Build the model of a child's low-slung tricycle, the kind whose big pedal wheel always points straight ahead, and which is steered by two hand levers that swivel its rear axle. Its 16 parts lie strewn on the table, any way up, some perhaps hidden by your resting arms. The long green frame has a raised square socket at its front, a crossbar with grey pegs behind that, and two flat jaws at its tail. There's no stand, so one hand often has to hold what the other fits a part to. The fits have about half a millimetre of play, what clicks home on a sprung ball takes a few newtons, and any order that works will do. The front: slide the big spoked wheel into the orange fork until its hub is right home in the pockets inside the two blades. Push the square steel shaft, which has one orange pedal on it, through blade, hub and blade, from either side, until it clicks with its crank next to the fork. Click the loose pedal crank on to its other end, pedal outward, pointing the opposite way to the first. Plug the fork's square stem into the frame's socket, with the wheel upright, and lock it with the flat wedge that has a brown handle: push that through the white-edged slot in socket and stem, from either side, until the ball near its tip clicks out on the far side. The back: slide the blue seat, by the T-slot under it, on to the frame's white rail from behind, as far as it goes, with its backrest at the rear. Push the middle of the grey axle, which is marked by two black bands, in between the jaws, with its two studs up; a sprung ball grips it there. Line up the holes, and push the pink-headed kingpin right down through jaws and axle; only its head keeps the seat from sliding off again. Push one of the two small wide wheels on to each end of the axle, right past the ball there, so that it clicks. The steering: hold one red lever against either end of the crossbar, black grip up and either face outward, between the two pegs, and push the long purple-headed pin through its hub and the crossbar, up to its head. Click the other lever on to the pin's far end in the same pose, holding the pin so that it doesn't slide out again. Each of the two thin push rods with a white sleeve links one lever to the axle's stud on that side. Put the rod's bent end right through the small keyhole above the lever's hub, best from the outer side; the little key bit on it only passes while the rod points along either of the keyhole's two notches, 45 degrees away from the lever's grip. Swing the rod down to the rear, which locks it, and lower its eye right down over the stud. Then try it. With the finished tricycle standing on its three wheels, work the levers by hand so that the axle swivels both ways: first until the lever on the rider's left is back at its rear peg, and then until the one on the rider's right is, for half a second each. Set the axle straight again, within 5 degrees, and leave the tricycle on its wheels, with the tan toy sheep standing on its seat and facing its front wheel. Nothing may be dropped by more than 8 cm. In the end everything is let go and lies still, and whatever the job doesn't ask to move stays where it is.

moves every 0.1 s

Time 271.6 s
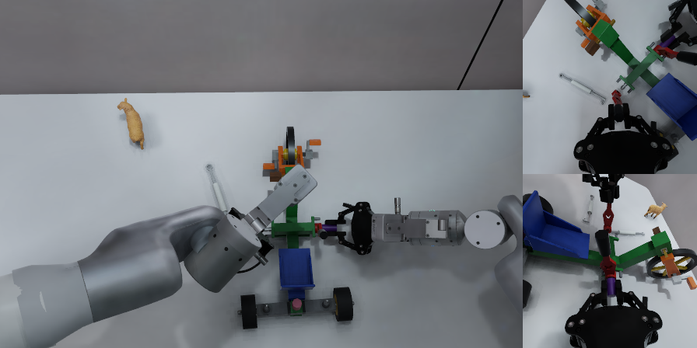C564 R531752346411542516498460592012e617707262 L499736339514587548573523435013e419661277

R501501499500500500494
R501501500500500500494
R501501500500500500488
hold
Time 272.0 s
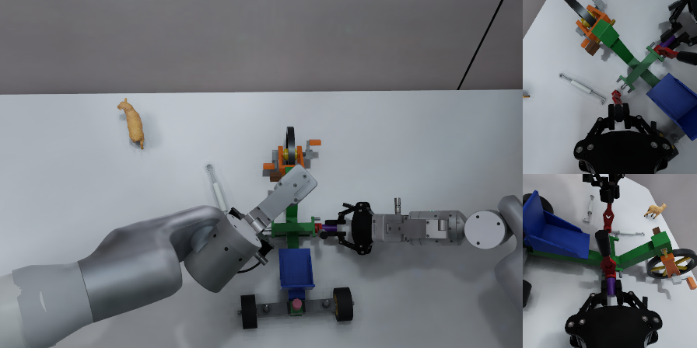C564 R532752346411542516498460592012e617707262 L499736339515587547573523435013e419661277

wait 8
L500500501
L501500501500500499490
L502500502
L502500502
L504500501
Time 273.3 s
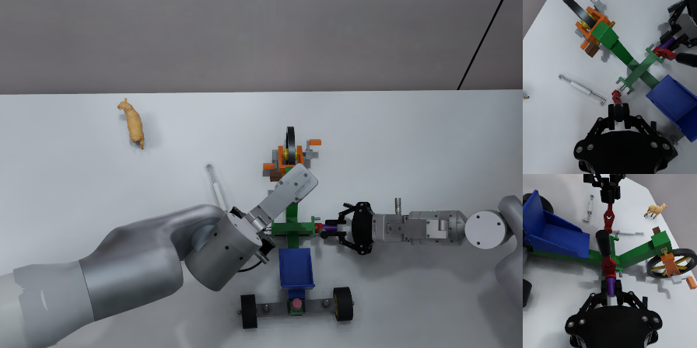C564 R532752346411542516498460592012e617707262 L500736339515587547573523435013e419661277

L505500500
L504500500
L504500500
L504500500
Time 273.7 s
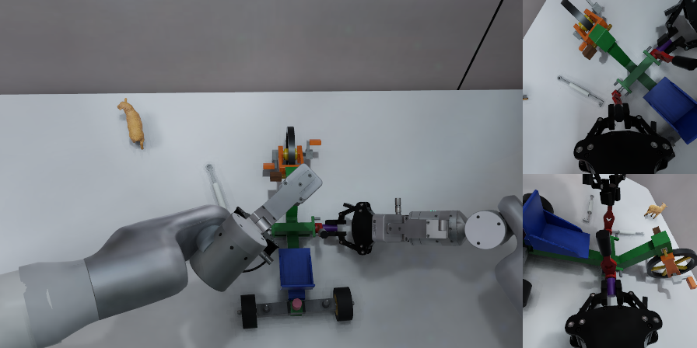C564 R532752346411542516498460592012e617707262 L501736339515587547573523435013e420661278

L503500500
L502500501
hold
hold
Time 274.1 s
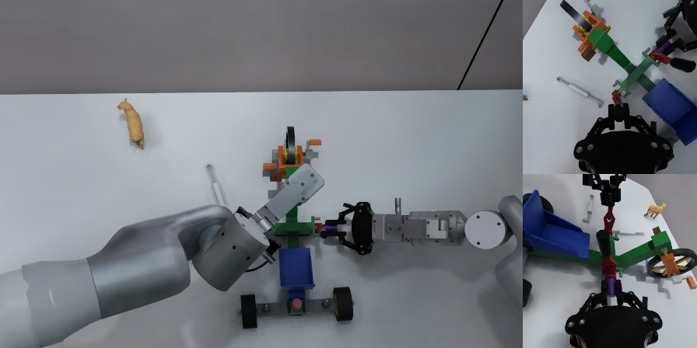C564 R532752346411542516498460592012e617707262 L502736340515587547573523435013e421661278

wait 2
L503500500
L505500500
L507500500
L508500500
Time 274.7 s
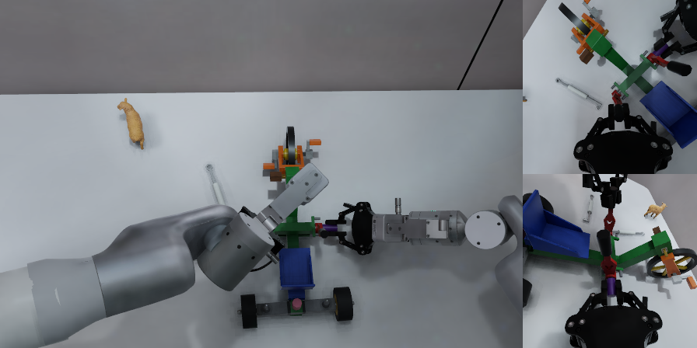C564 R532752346411542516498460592012e617707262 L503736340515587548573523435013e422661279

L506500500
L504500500
L503500500
L502500500
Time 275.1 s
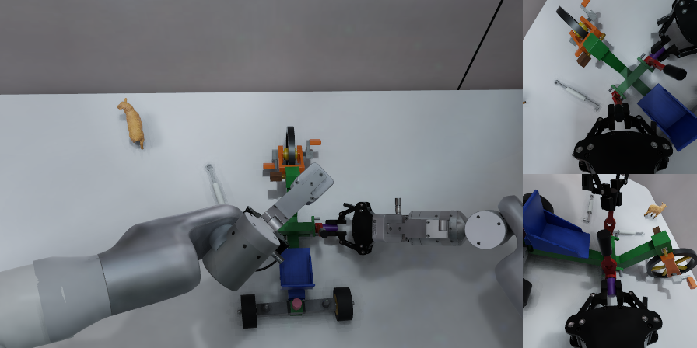C564 R532752346411542517498460592012e617707262 L505736340515587548573523435013e423661280

hold
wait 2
R501499500500500500514 L501499499500500499514
R502499499500500500509 L500499499500500499509
R506497499500500500506 L499495496500500500506
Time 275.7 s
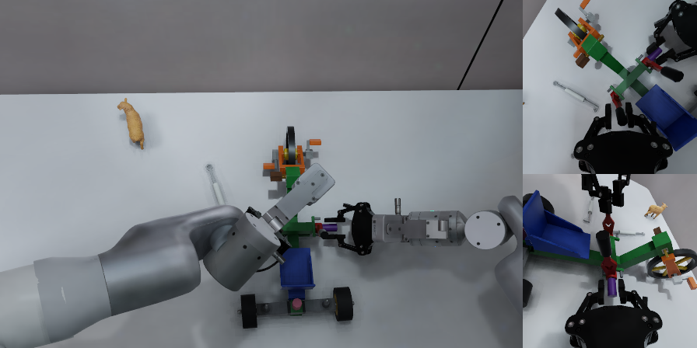C564 R532752346411542516498460592021e618707262 L505736339516587547573522435021e423661280

R511495498 L497491495
R521491498 L496482491
R527489496 L494475489
R524490498 L495477491
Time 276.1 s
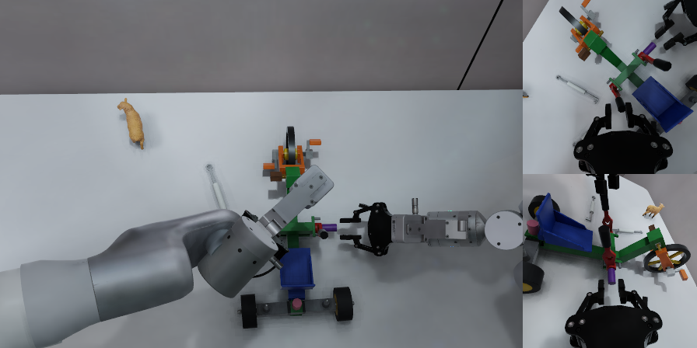C564 R539749344411542516498461592021e622705260 L504729335515587547573522435021e421658278

R518492498 L496482494
R509495499 L496490499500504501507
R505498500 L496494504500507502507
R502499500 L493496508500510505500
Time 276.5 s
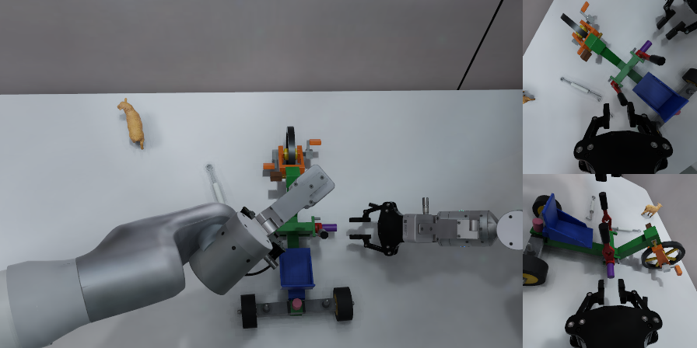C564 R542747344411542516498460592021e624704259 L503726334517587546569523431026e419656277

R502499500 L492495510499514507500e500485498
R503499500 L491495513499516507500e501481498
R503499500 L490494514501516508500
R502500500 L490497512500516508500
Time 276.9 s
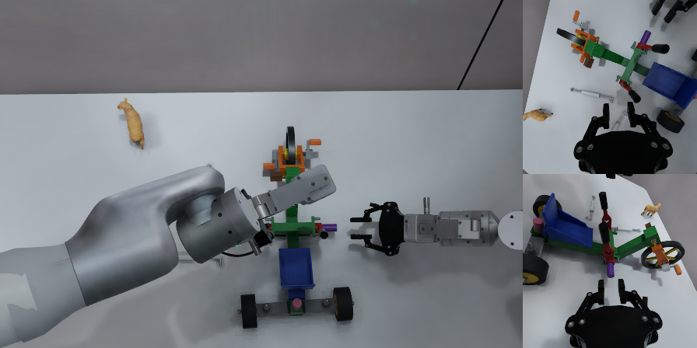C564 R542747344411542516498460592021e624704258 L500724339518589541548528417027e420651276

L491500511499517507500
L491500513499516507500e512466500
L490501513500516508500e515466501
L489499515501517509500
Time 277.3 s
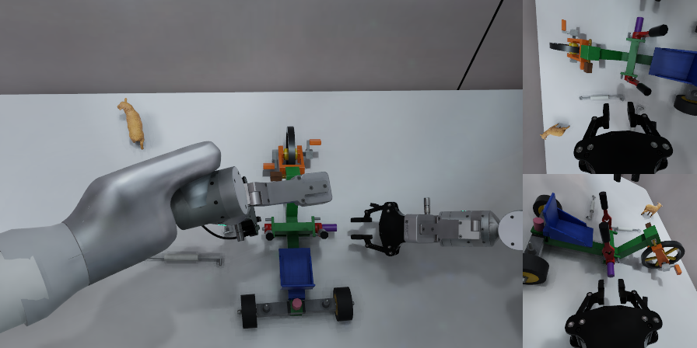C564 R542747344411542516498460592021e624704258 L498725343519592534522530407027e424640277

L490501513500517509500
L490503513500517508500
L490505512500516508500
L490506512500516508500
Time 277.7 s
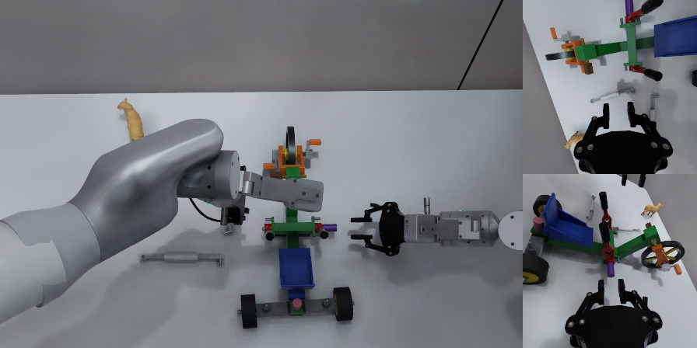C564 R542747344411542516498460592021e624704258 L494727348517594529490530405027e430635279

L492507511500517508500
L491508512499517508500e509506507
L491509512499516508500e507510508
L492511511499516507500
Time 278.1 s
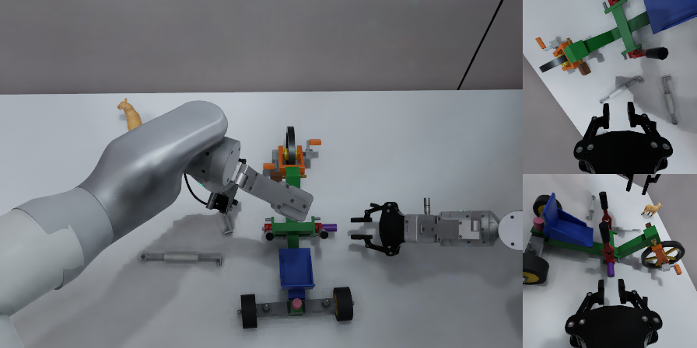C564 R542747344411542516498460592021e624704258 L491730353513596524463527411027e434636282

L493511510499517507500
L491512511499516508500
L491513511499516508500e508515509
L492515510499517508500e507518509
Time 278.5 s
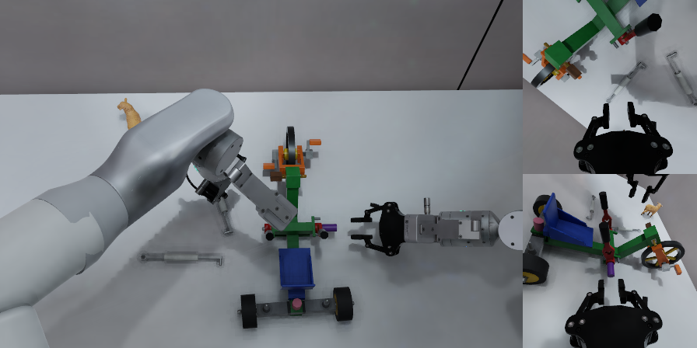C564 R542747344411542516498460592021e624704258 L488734357507597521442521422027e438639285

L494516509498517506500
L493516510499517507500
L491516511499516508500
L492518510499516508500
